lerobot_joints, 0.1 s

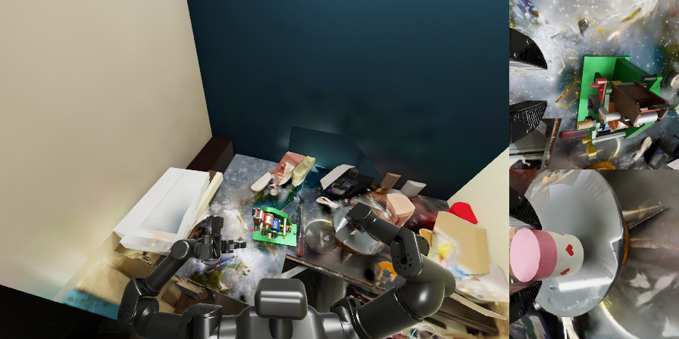R joints 7 -151 11 -115 -16 -1 36, 466 -467 219, 36 -36 -86, 80 59 9, 61. L joints -32 68 -13 -132 162 46 68, 364 144 217, 39 -52 -76, -22 -86 47, 37. Camera -75 76 1192, 70 -1 -71, -2 -100 0
{"right_j1.pos": 7.5, "right_j2.pos": -151.4, "right_j3.pos": 11.5, "right_j4.pos": -115.4, "right_j5.pos": -16.2, "right_j6.pos": -0.7, "right_j7.pos": 35.8, "right_grip.pos": 58, "left_j1.pos": -31.6, "left_j2.pos": 68.2, "left_j3.pos": -12.6, "left_j4.pos": -132.2, "left_j5.pos": 161.6, "left_j6.pos": 46.0, "left_j7.pos": 67.5, "left_grip.pos": 35}

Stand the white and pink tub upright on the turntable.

{"right_j1.pos": 8.1, "right_j2.pos": -151.5, "right_j3.pos": 11.6, "right_j4.pos": -114.5, "right_j5.pos": -15.2, "right_j6.pos": -2.2, "right_j7.pos": 35.9, "right_grip.pos": 19, "left_j1.pos": -31.6, "left_j2.pos": 68.2, "left_j3.pos": -12.6, "left_j4.pos": -132.2, "left_j5.pos": 161.6, "left_j6.pos": 46.0, "left_j7.pos": 67.5, "left_grip.pos": 35}
